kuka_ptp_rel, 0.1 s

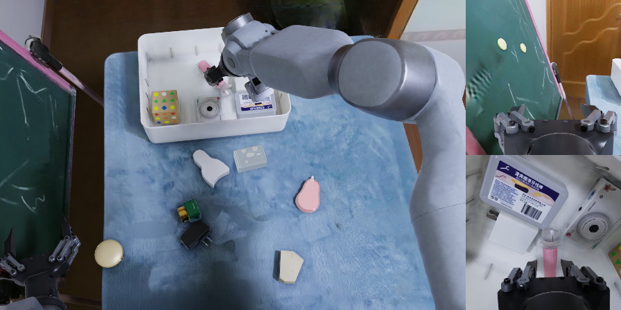R joints -148 -73 61 50 -40 23 -7, 747 -236 34, 47 6 -88, -18 98 -3, 39. L joints 77 -74 -30 -115 -14 25 -1, 535 219 132, 94 -13 -30, -14 -99 0, 90. Camera 127 22 1016, 39 -19 -90, -44 -90 0

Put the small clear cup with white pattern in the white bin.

R: PTP_REL {A1 0.23, A2 0.15, A3 0.11, A4 0.34, A5 -0.06, A6 -0.02, A7 -0.16}
R: GRIP(39.6)
